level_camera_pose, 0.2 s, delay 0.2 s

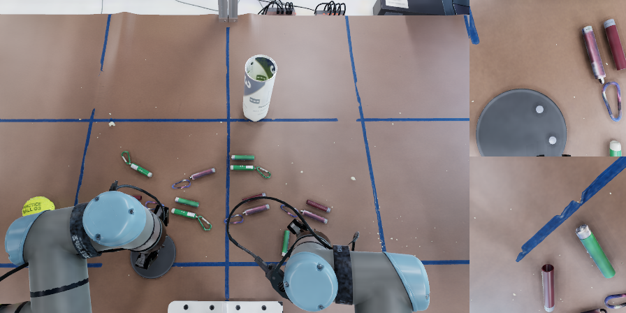R 198 747 79, 30 90 31, -72 0 69, 14. L -171 744 70, 0 100 0, 26 0 96, 22. Camera 795, 1 94 35, 100 -1 0
R549687270530590531428500569014 L457686268500600500526500596022

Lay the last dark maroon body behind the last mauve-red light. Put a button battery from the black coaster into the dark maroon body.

R551686268529590532426500567015
